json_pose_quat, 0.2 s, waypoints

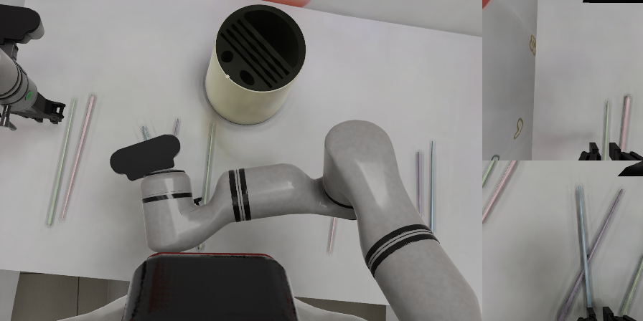R 171 41 37, 1 0 -100, 33 -95 0, 14. L 337 271 69, -1 0 -100, -9 -100 0, 19. Camera 144 11 905, 14 -9 -99, 0 -100 9
{"right": {"position": [0.171, 0.041, 0.037], "rotation": [0.001, 0.986, 0.165, 0.002], "gripper": 0.014}, "left": {"position": [0.337, 0.271, 0.069], "rotation": [0.002, -0.999, 0.045, 0.005], "gripper": 0.019}}

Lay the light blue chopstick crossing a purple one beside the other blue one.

{"right": {"position": [0.167, 0.045, 0.037], "rotation": [0.001, 0.984, 0.179, 0.003], "gripper": 0.018}, "left": {"rotation": [0.001, -0.999, 0.045, 0.005]}}
